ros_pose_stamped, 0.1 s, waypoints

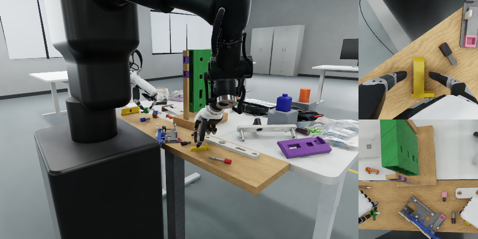R 242 -201 31, -22 12 -97, 48 88 0, 33, tips -3 109 204, -4 163 211, -13 120 143, -34 125 145, -52 130 146. L 232 144 85, -16 -21 -96, 79 -62 0, 23, tips 11 114 206, 12 158 210, 20 120 144, 41 126 145, 59 131 145. Camera -231 -769 348, 55 78 -30, 81 -58 -1
right_pose: {position: {x: 0.2418, y: -0.2014, z: 0.0313}, orientation: {x: -0.246, y: -0.961, z: -0.030, w: 0.124}}
right_gripper: {position: 0.0333}
right_thumb: {thumb_x: -0.0028, thumb_y: 0.1089, thumb_z: 0.2045}
right_index: {index_x: -0.0040, index_y: 0.1627, index_z: 0.2111}
right_middle: {middle_x: -0.0127, middle_y: 0.1202, middle_z: 0.1433}
right_ring: {ring_x: -0.0338, ring_y: 0.1247, ring_z: 0.1447}
right_little: {little_x: -0.0518, little_y: 0.1304, little_z: 0.1461}
left_pose: {position: {x: 0.2322, y: 0.1442, z: 0.0850}, orientation: {x: 0.891, y: 0.435, z: -0.120, w: 0.059}}
left_gripper: {position: 0.0234}
left_thumb: {thumb_x: 0.0106, thumb_y: 0.1136, thumb_z: 0.2056}
left_index: {index_x: 0.0122, index_y: 0.1577, index_z: 0.2100}
left_middle: {middle_x: 0.0202, middle_y: 0.1197, middle_z: 0.1440}
left_ring: {ring_x: 0.0406, ring_y: 0.1256, ring_z: 0.1450}
left_little: {little_x: 0.0585, little_y: 0.1308, little_z: 0.1455}

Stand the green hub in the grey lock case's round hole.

right_pose: {position: {x: 0.2417, y: -0.2011, z: 0.0316}, orientation: {x: -0.246, y: -0.961, z: -0.030, w: 0.125}}
right_gripper: {position: 0.0391}
right_thumb: {thumb_x: -0.0028, thumb_y: 0.1095, thumb_z: 0.2044}
right_index: {index_x: -0.0040, index_y: 0.1621, index_z: 0.2110}
left_pose: {position: {x: 0.2287, y: 0.0959, z: 0.0860}, orientation: {x: 0.922, y: 0.364, z: -0.123, w: 0.050}}
left_gripper: {position: 0.0000}
left_thumb: {thumb_x: 0.0106, thumb_y: 0.1135, thumb_z: 0.2056}
